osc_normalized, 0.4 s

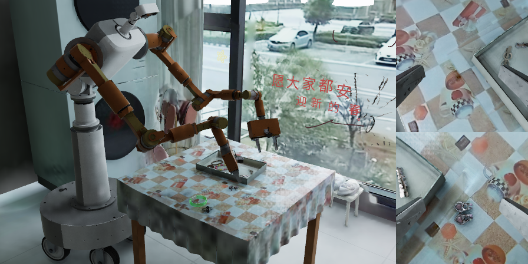R 596 -54 66, 38 15 -91, 37 -93 0, 82. L 676 232 95, 33 -41 -85, -78 -63 0, 84. Camera 999 -1677 881, -32 88 -34, 94 34 0

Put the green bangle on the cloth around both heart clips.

[0.003, -0.024, 0.014, 0.001, -0.002, 0.047, -1.00, 0.000, 0.000, 0.000, 0.000, 0.000, 0.000, -1.00]
